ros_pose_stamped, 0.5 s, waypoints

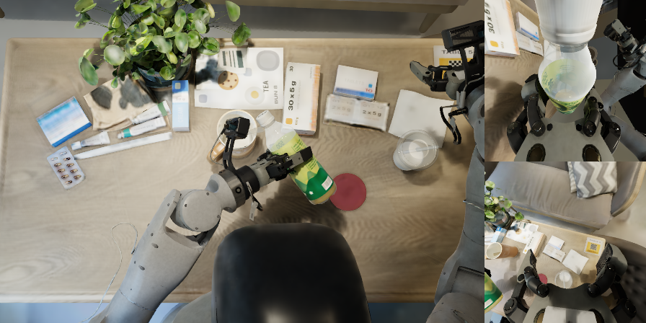R 559 -340 345, 78 25 -58, 29 -96 -2, 121. L 390 -74 240, 50 -82 -28, -15 -40 91, 69. Camera 128 37 1469, 20 0 -98, 0 -100 0
right_pose: {position: {x: 0.5592, y: -0.3396, z: 0.3445}, orientation: {x: -0.879, y: -0.123, z: -0.454, w: 0.077}}
right_gripper: {position: 0.1206}
left_pose: {position: {x: 0.3901, y: -0.0740, z: 0.2402}, orientation: {x: 0.795, y: 0.084, z: 0.259, w: 0.542}}
left_gripper: {position: 0.0686}

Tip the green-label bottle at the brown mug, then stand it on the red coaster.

left_pose: {position: {x: 0.3721, y: -0.1347, z: 0.2258}, orientation: {x: 0.801, y: -0.012, z: 0.320, w: 0.506}}
left_gripper: {position: 0.0278}
